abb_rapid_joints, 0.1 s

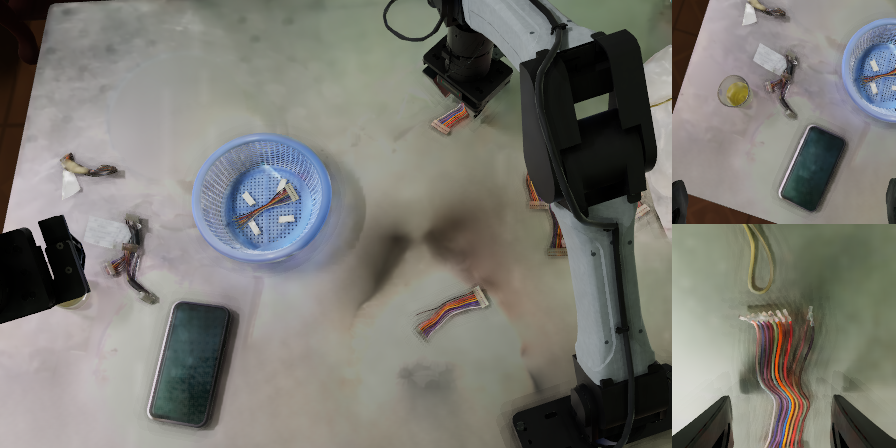R joints 0 135 109 -64 0 63, 454 -236 23, 1 0 -100, -90 -44 -1, 49. L joints 12 77 99 -85 6 12, 274 272 322, 47 0 -88, -2 -100 -2, 98. Camera 2 -2 864, 37 -1 -93, -30 -95 -11
T_ROB_R: MoveAbsJ [-0.5,134.9,108.8,-63.7,0.1,63.1], vmax, fine, tool0;
T_ROB_R: g_MoveTo 49.0;
T_ROB_L: MoveAbsJ [12.5,76.7,99.2,-84.6,5.8,12.3], vmax, fine, tool0;
T_ROB_L: g_MoveTo 98.2;

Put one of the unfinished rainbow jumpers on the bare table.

T_ROB_R: MoveAbsJ [-1.0,134.9,105.8,-62.0,-0.1,63.1], vmax, fine, tool0;
T_ROB_R: g_MoveTo 48.5;
